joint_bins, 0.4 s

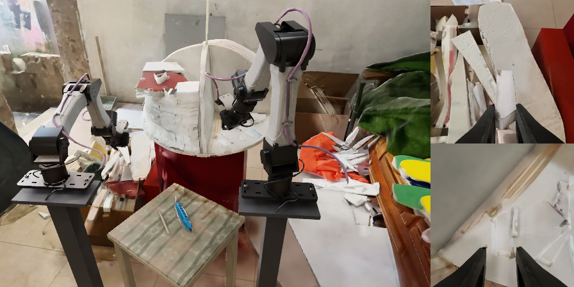R joints 20 94 38 4 -9 -18, 341 -160 634, 52 36 -78, 63 -77 7, 26. L joints 6 170 98 28 6 5, 584 350 392, 72 -4 -69, -4 -100 1, 17. Camera -647 -187 1158, 85 6 -52, 7 -100 0

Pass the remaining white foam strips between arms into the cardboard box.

128 141 136 132 130 130 75 126 157 174 111 118 119 0
